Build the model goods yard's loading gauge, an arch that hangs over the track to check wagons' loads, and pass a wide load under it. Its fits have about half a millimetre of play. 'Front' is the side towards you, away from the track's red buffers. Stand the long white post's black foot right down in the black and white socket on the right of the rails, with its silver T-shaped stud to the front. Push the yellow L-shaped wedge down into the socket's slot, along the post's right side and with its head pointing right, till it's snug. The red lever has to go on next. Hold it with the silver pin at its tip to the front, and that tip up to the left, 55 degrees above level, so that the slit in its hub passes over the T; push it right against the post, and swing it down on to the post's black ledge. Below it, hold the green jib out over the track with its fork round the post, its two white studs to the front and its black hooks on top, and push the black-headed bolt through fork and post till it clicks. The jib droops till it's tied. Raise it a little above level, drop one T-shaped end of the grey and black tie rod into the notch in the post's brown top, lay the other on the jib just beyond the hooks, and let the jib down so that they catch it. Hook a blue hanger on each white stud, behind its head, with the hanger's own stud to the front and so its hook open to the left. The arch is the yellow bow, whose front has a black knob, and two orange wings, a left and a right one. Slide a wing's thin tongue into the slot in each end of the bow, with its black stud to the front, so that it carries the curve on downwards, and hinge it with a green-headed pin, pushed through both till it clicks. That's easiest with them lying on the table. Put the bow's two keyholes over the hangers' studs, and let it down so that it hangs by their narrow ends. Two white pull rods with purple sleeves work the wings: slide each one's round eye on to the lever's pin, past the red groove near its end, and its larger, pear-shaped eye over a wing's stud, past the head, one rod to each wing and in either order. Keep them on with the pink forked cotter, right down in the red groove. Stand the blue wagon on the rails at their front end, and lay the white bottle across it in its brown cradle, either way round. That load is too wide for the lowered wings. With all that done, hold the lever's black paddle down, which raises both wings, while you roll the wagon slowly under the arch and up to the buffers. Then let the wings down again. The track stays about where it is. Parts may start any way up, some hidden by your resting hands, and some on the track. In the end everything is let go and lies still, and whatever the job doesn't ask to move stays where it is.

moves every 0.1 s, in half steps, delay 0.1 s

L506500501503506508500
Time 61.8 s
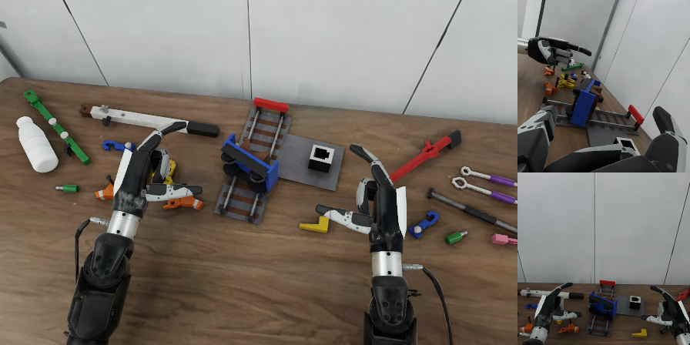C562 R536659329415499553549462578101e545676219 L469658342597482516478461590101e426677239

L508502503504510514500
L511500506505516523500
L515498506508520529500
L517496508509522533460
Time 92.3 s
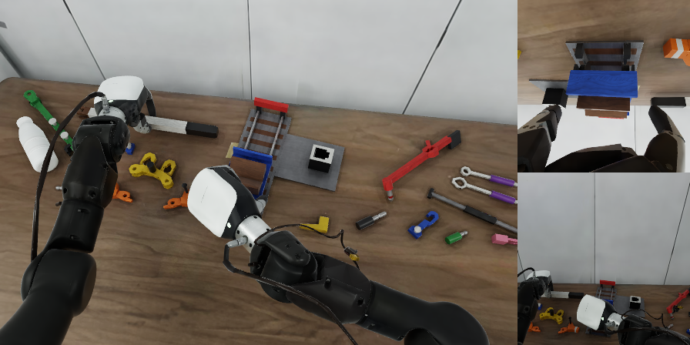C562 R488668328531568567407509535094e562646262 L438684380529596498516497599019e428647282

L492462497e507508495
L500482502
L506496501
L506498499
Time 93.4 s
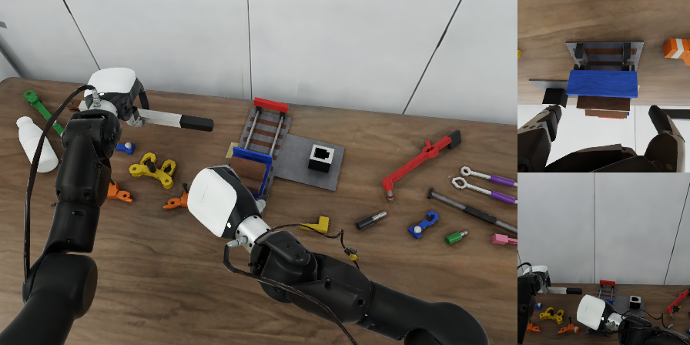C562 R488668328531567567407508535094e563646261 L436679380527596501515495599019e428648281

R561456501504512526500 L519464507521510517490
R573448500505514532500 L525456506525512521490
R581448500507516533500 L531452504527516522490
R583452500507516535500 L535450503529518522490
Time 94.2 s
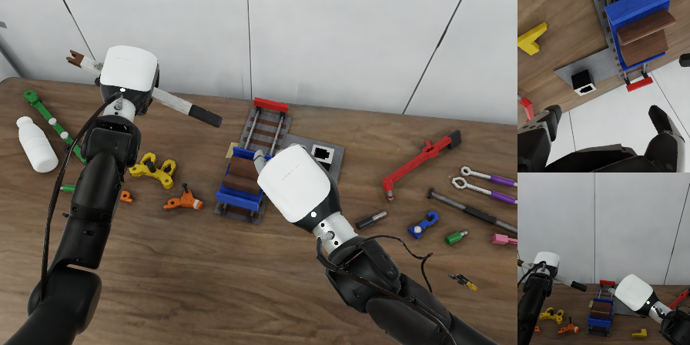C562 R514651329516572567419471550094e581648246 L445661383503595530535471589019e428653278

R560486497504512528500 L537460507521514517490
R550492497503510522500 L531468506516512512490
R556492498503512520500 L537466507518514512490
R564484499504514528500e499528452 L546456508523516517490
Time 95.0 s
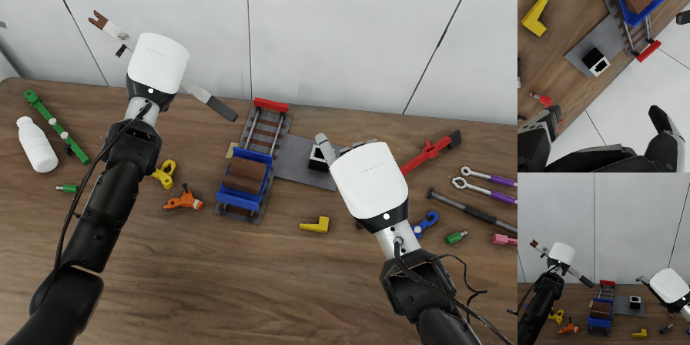C562 R535645329502571570439445558094e583657231 L459649385493585553556460572019e429653278

R559492502503514520500 L544466498516514514490
R565484501504514526500e486524470 L552460497520518515490
R557488502505512520500e480524475 L544466496518514512490
R557490502505512521500 L546468493518514512490
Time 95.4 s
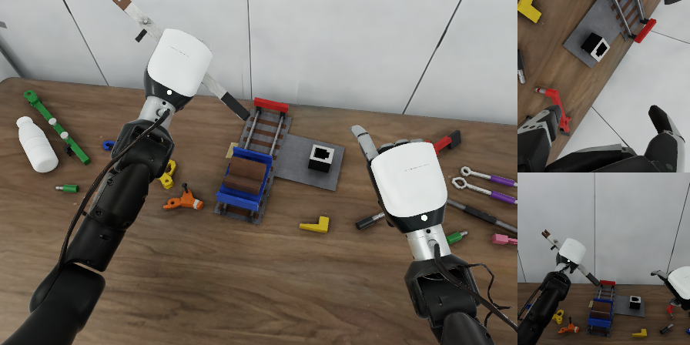C562 R547641330498570572454436561094e582659226 L469642384491577563568458560019e430652279

R559492500504512528500 L553466490520518513490
R555494500503512520500 L543472492516516512490
R557500500503512520500 L547474487516516512490
R563500501506514527500e479520483 L556470484518518516490
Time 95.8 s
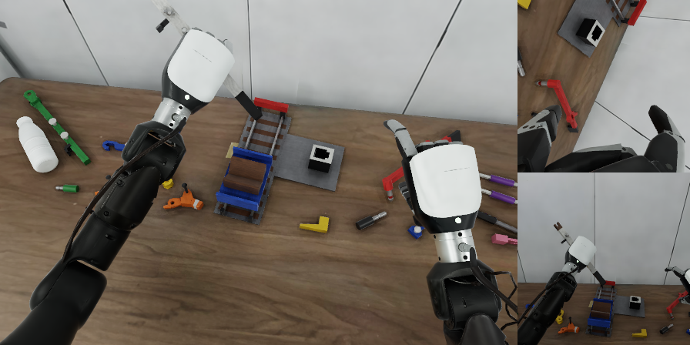C562 R556640329492567574467428562094e581661222 L478637382493568573577458548019e430651280

R557504502503514522500e476520487 L547474487516514512490
R553510500503512522500 L550474483516516512490
R555512500504510526500 L557474478518520514490
R549512501503510520500 L548478481516518510490
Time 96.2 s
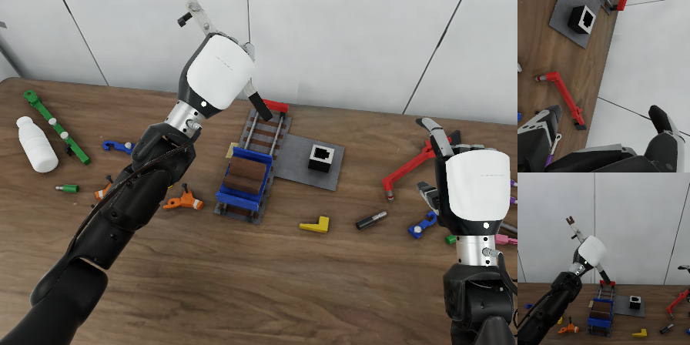C562 R569640330487562577487422561094e578664220 L490632378496558581586461532019e431649281

R544512500502510516500 L549482477514518512490
R538510499505508518500 L555482472516520514490
R530508500502508512500 L547482475516516510490
R516508500501504506500 L549484475516518512490
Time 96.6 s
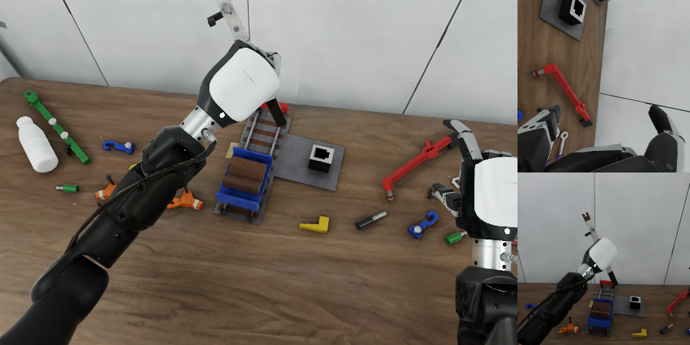C562 R576642330485560579497420560094e577665219 L499630373501551586592465519019e431648281

R504504499 L557488472516522514490
L545488477514518512490
L547494479514518512490
L557496476516522516490
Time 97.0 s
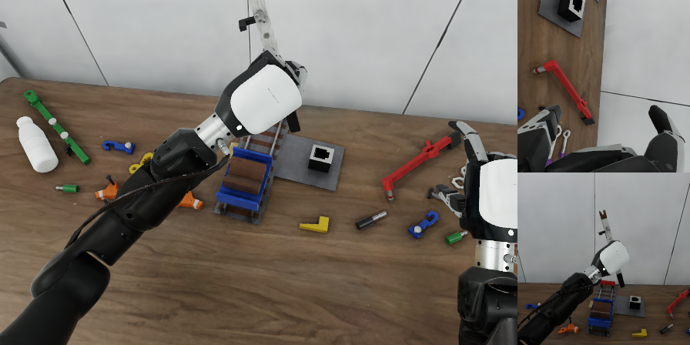C562 R577642330485560579499420560094e576665219 L509627368510542590596472503019e432646283

L542496484512516510490
Re490506501 L547498479512518510490
Re490506501 L557500474516522516490
L542498482512516510490
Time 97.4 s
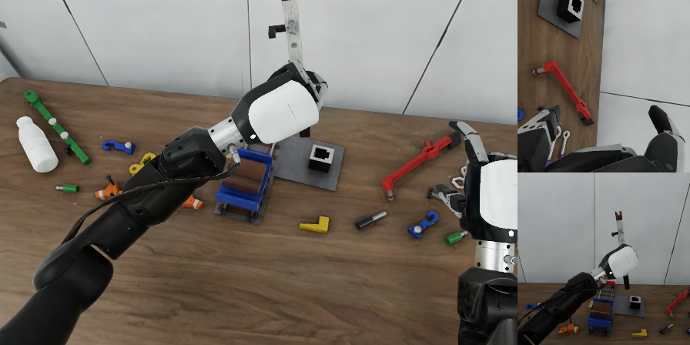C562 R577642330484559579499420559094e576666219 L519628363518535592598482488019e434644285

L540500482511516508490
L540502480512518510490
L538504482510516511490
L530508486509512509490
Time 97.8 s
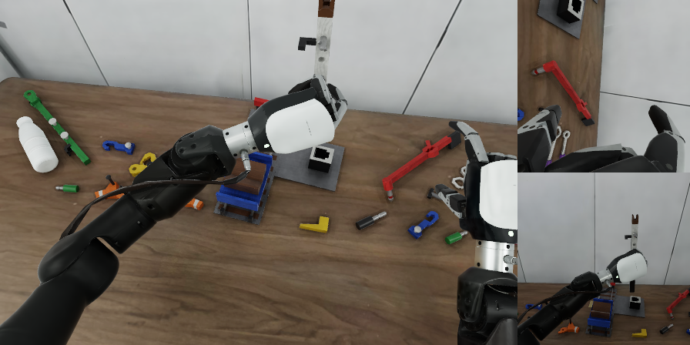C562 R577642330485559579500420560094e575666219 L528630357528530591596493473019e437640287

L523510489507510505490
L517512491505508503490
L513510494505506503490
L510508497
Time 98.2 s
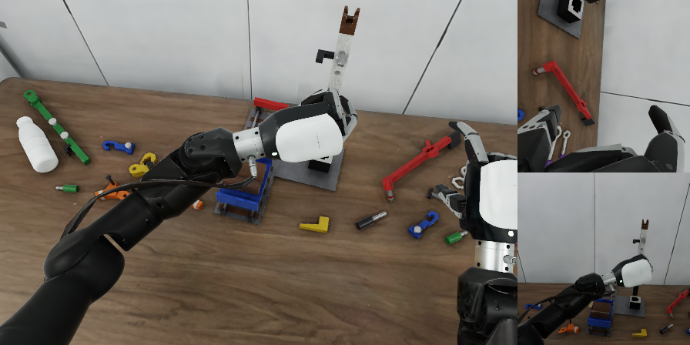C562 R577642330485559579500420560094e575666219 L532633355532528590594498467019e439639287

L504508499
L502510500
L502512500
L502512500502502500490
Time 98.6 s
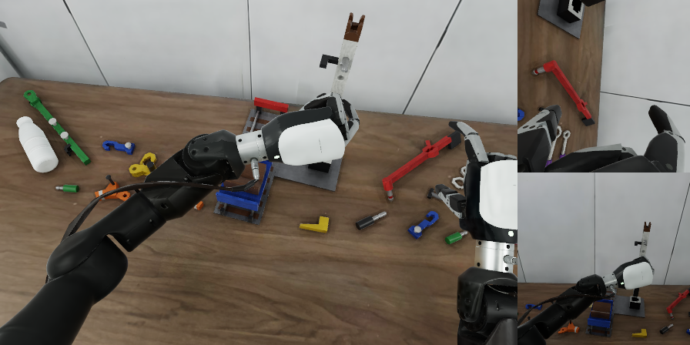C562 R577642330485559579500420560094e575666219 L533634355533527590594498466019e440639287

L500508500
hold
hold
hold
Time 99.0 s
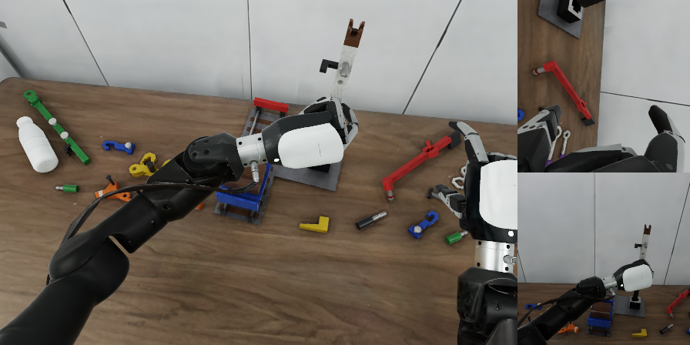C562 R577642330485559579500420560094e575666219 L533637354534527590594499466019e440640287

hold
hold
hold
hold
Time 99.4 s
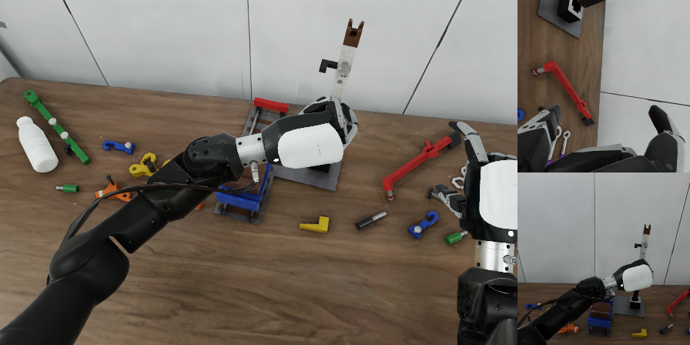C562 R577642330485559579500420560094e575666219 L533636354534527590594498466019e440640287

L500504502
L499510504
L499510504
L499512504498498500490
L498512502
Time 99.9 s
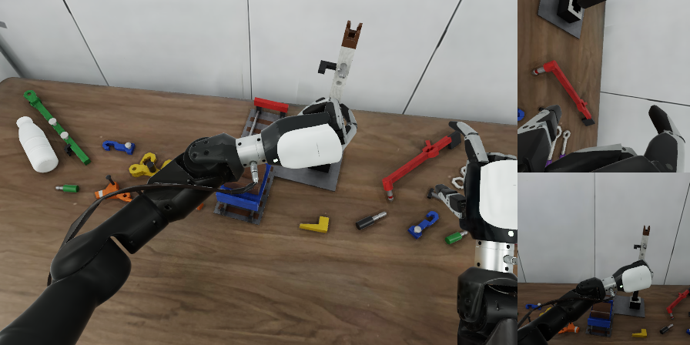C562 R577642330485559579500420560094e575666219 L533638355533527590594498466019e441640286

L498508502
hold
hold
hold
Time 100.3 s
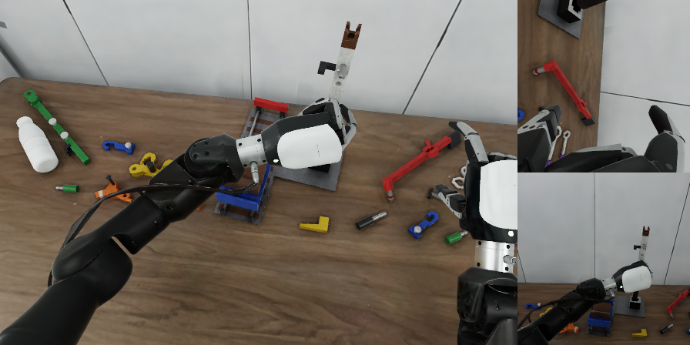C562 R577642330485559579500420560094e575666219 L533638355533527590594498466019e441640286

hold
L500504500
L500506498498500500490
L500506498
L498506500
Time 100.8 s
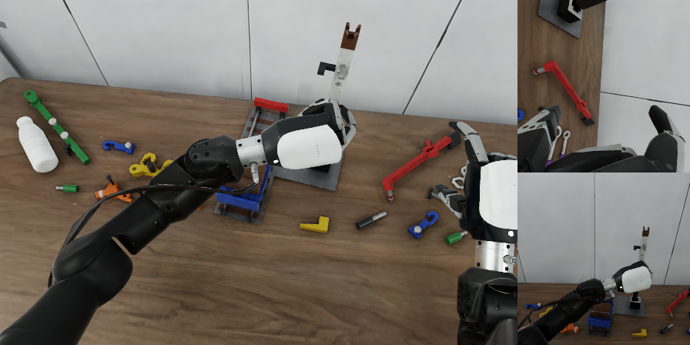C562 R577642330485559579500420560094e575666219 L533639355533527590594498466019e441640286

L498504500
L498504500
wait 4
L500502500
L500506500
L500508500
L500510500
L502508500
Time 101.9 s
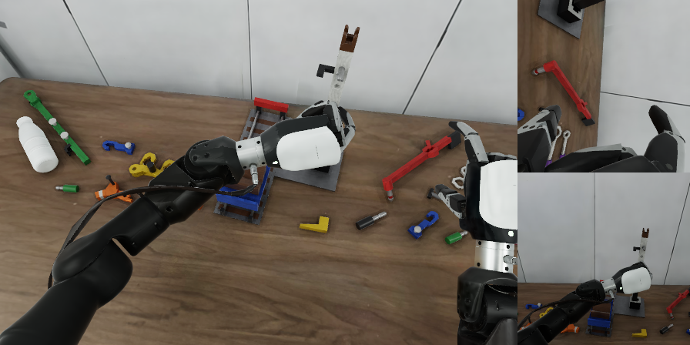C562 R577642330485559579500420560094e575666219 L532641355533528590594498466019e441641286

L502508500
L502508500500502498490
L502510500
L500514500
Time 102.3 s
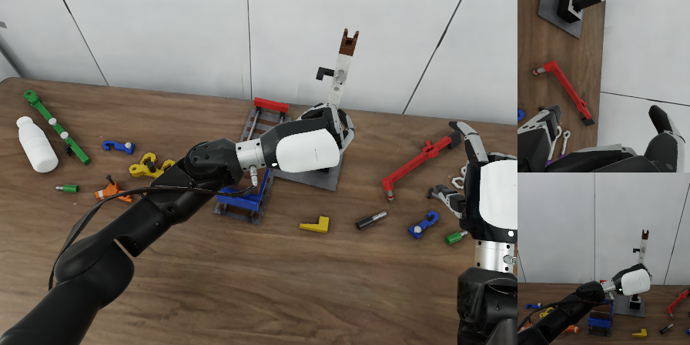C562 R577642330485559579500420560095e575666219 L533642355534528590594498465019e442641286

L500516500
L500512500
L502512500e513512490
L502514500e515512490
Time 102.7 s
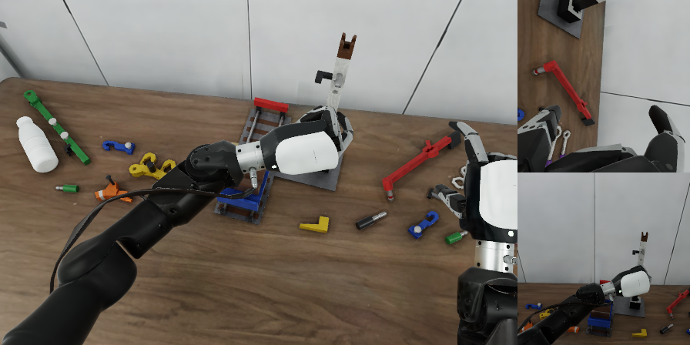C562 R577642330485559579500420560095e575666219 L533644355534527590594498465019e443642285

L498512502
L500514500
L502516500
L502514498
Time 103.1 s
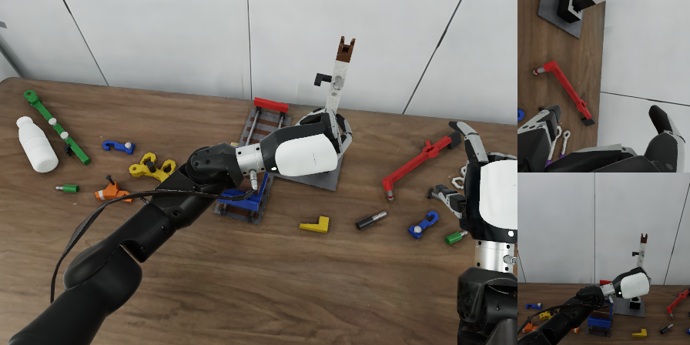C562 R577642330485559579500420560095e575666219 L533646355534528590594497465019e445643284

L502514498
L502516500
L502514500
L502512500
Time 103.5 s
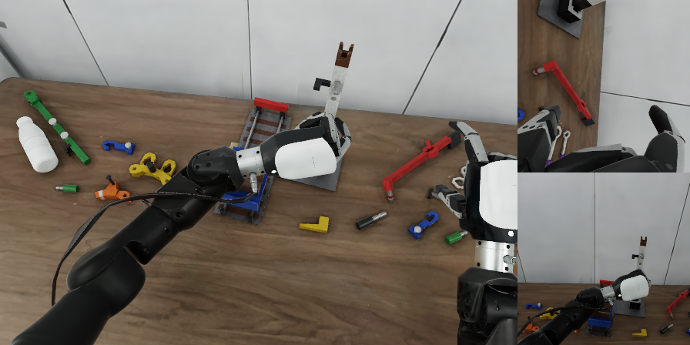C562 R577642330485559579500420560095e575666219 L533648355534528590594497465019e446644283

L502514498
L502512498e513508490
L502510500e515508490
L498512502
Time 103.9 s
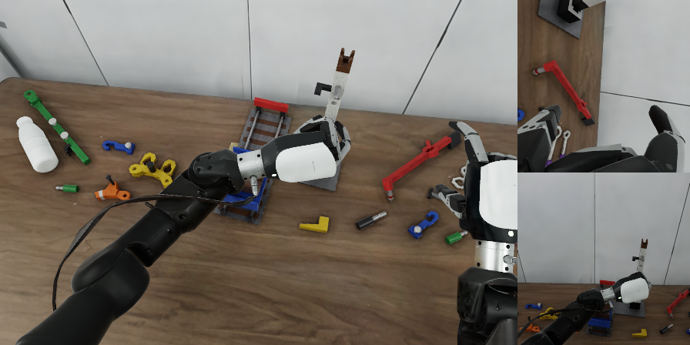C562 R577642330485559579500420560095e575666219 L533650355534527590594498465019e447644283

L500512500
L502512500
L502510500
L502510500
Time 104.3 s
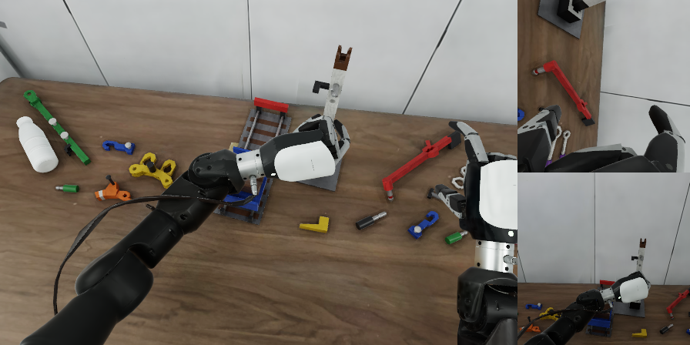C562 R577642330485559579500420560095e575666219 L532650356534526590594496465019e448644282

L502508498
L500508498
L502508498
L502508498
L500508498
L500500500500500500490
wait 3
R490498497499494494500 L498498500500500500527
R479496497498486488500 L498494500500500500527
R471494494499476480500 L498492500500500500517
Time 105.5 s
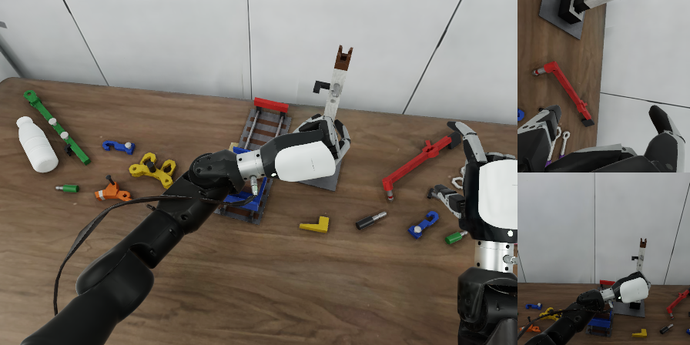C562 R576642329484560579497420560095e576665219 L533651355534527590594496465027e448645282

R467494493501472476500 L498486502502500500506
R465496493500472474460 L496484499
R463498493500470474460 L491482495
R461506494500470472465e557452506 L486480484
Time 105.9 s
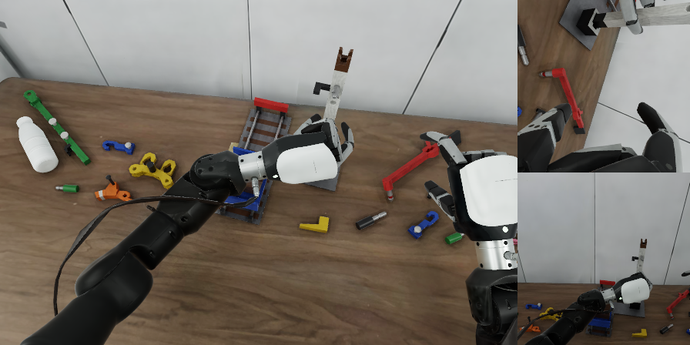C562 R567642328478564574469424557056e584660219 L533650354535528589593497464036e446646281

R463514493500472472482e560446510 L480480475
R462522491498472470495 L480482471
R460528492495472468500 L482484470
R461526494497472468500 L467480483497496490500
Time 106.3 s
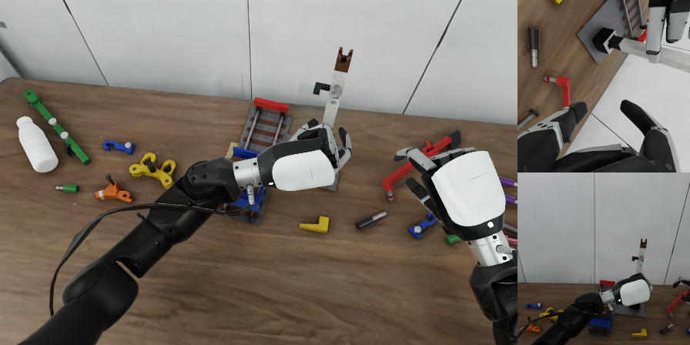C562 R560646327477569569448431551036e592652220 L531648349535528590594497465036e441650279

R459522494498474470500e538444527 L453474495492494485500
R461520496498476470500e539438531 L434470504485490478500
R463524493495476468500 L421466509482488474500
R475510497499484480500 L442474506490492483500
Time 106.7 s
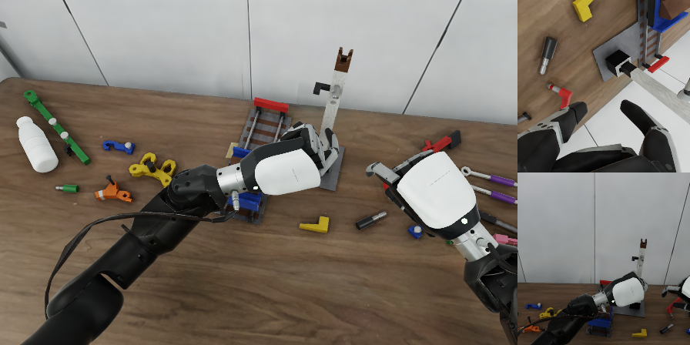C562 R552652325481575563427446542036e598644225 L523644347535532588594485469036e435655276

R473512498497484480500 L440476507490492483500
R467522495496482474500e519450534 L432470504484490476500
R473516496497486480500e520448529 L442474504489490481500
R473520496497486476500 L436482505487490482500
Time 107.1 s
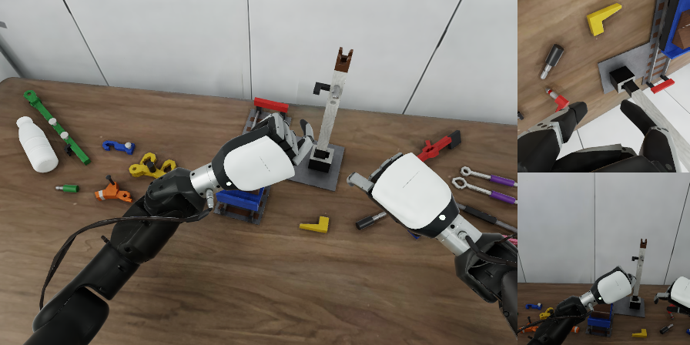C562 R545657324486580558414461533036e600638230 L511640349534536587592469477036e428659271

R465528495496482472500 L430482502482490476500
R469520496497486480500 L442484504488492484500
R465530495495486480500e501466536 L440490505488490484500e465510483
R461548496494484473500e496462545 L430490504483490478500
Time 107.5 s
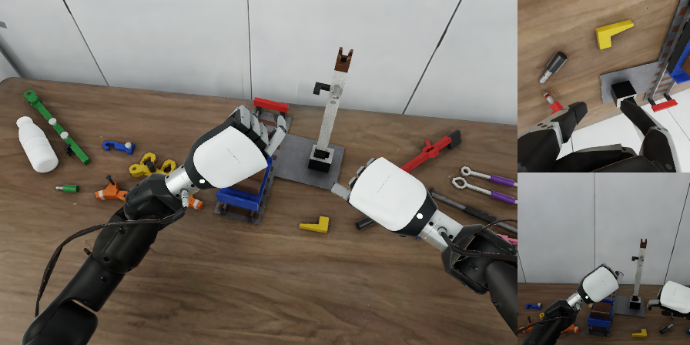C562 R540662323492583556408473527036e600634235 L502639349534542584589457485036e424662267

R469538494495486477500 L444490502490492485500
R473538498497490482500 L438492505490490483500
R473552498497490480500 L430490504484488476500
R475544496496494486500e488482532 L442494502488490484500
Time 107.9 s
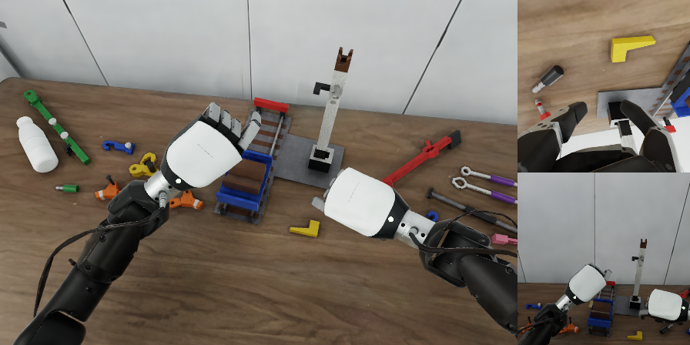C562 R534670322501585553403489520036e599630241 L491638349536546581583444495036e419665263

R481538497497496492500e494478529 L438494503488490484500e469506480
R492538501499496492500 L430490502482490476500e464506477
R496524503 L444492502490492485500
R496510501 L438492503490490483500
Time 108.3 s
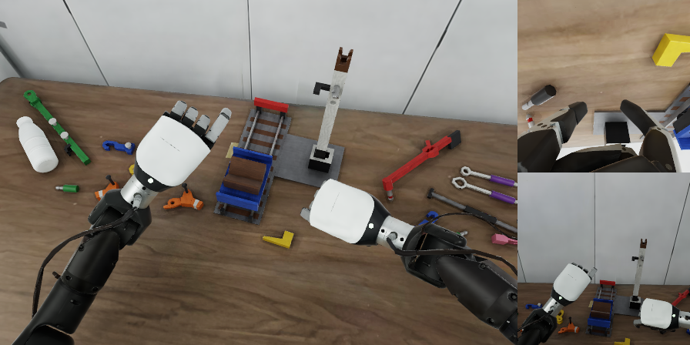C562 R531679321505586550402496518036e597629245 L480639350538551578575434506036e415667258

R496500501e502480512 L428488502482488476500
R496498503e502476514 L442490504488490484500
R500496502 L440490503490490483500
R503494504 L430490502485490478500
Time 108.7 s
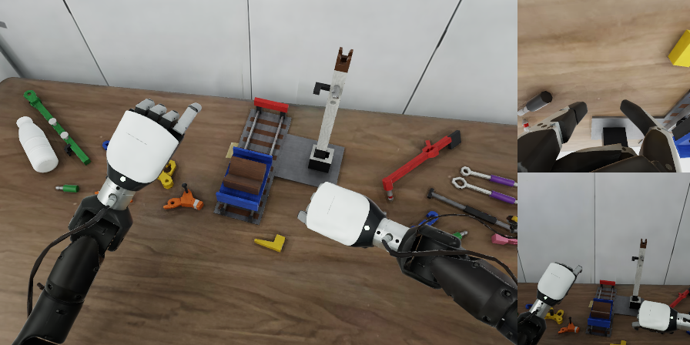C562 R530680321505586550401496517036e597627247 L469639351541554574565426519036e412669254

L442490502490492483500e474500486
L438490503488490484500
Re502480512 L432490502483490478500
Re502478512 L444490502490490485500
